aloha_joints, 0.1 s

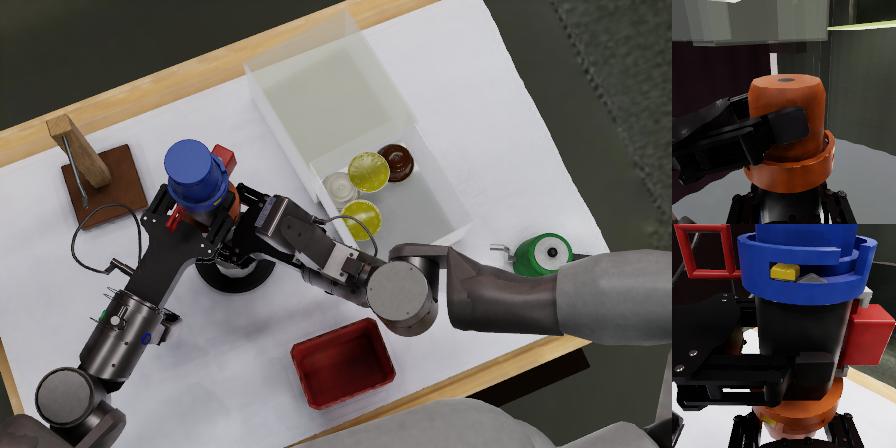R joints 24 36 -77 -93 36 -8 -23, 425 29 152, 73 62 -27, 65 -76 0, 52. L joints -40 50 92 -94 132 35 -8, 428 28 231, 64 -76 -1, 76 64 1, 48. Camera 97 9 1214, 24 -10 -97, -39 -92 0
[-0.706, 0.876, 1.608, -1.647, 2.306, 0.607, -0.145, 0.68, 0.411, 0.633, -1.342, -1.624, 0.636, -0.139, -0.397, 0.74]

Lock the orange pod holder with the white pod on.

[-0.760, 0.870, 1.609, -1.552, 2.200, 0.636, 0.119, 0.48, 0.470, 0.677, -1.345, -1.583, 0.667, -0.176, -0.189, 0.53]
